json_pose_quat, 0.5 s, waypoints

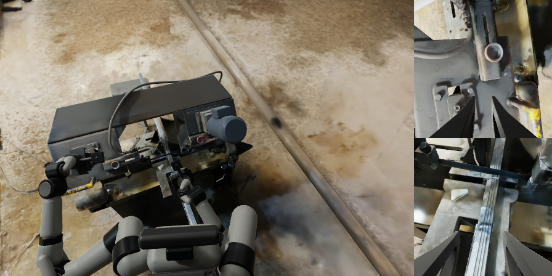R 395 64 646, 71 40 -58, 50 -87 1, 44. L 376 391 826, 45 -24 -86, -89 -13 -43, 17. Camera -110 -49 1725, 54 -3 -84, -4 -100 1
{"right": {"position": [0.395, 0.064, 0.646], "rotation": [0.116, -0.857, -0.229, -0.446], "gripper": 0.044}, "left": {"position": [0.376, 0.391, 0.826], "rotation": [0.067, -0.706, 0.656, -0.259], "gripper": 0.017}}

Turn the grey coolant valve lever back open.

{"right": {"position": [0.396, 0.064, 0.646], "rotation": [0.116, -0.857, -0.227, -0.448]}, "left": {"position": [0.461, 0.269, 0.809], "rotation": [0.078, -0.749, 0.626, -0.204], "gripper": 0.000}}
